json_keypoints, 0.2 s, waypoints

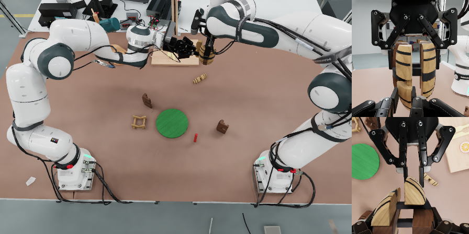R 450 -160 368, 2 7 -100, 97 -24 1, 83. L 476 -116 341, -21 -97 -15, -98 21 1, 24. Camera -281 -27 1123, 44 2 -90, 2 -100 -1
{"right": {"points": [447.0, -169.1, 487.6, 399.7, -148.1, 367.6, 500.0, -172.4, 368.2]}, "left": {"points": [500.5, 0.3, 358.7, 454.2, -111.2, 341.2, 497.2, -120.3, 340.9]}}

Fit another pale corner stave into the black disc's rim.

{"right": {"points": [447.0, -169.1, 488.0, 418.9, -152.7, 368.2, 480.8, -167.7, 368.5]}, "left": {"points": [499.2, -4.5, 359.0, 464.5, -118.4, 341.4, 484.1, -122.6, 341.3]}}
